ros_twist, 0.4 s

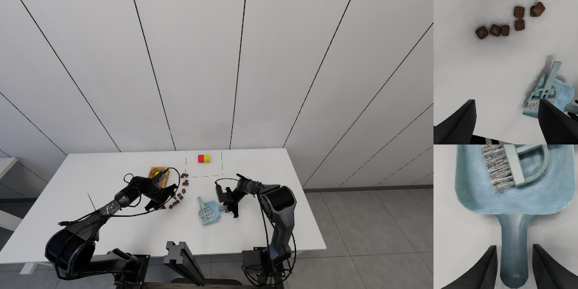R 245 -130 41, -9 36 -93, 98 19 -2, 33. L 237 155 169, 11 -25 -96, 55 -79 27, 60. Camera -119 -59 967, 67 -3 -74, -4 -100 0

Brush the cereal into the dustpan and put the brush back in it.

right_twist: {linear: {x: 0.003, y: 0.070, z: -0.002}, angular: {x: 0.00, y: 0.00, z: 0.37}}
right_gripper: {position: 0.000}
left_twist: {linear: {x: 0.009, y: -0.042, z: -0.062}, angular: {x: 0.04, y: 0.22, z: 0.14}}
left_gripper: {position: 0.056}
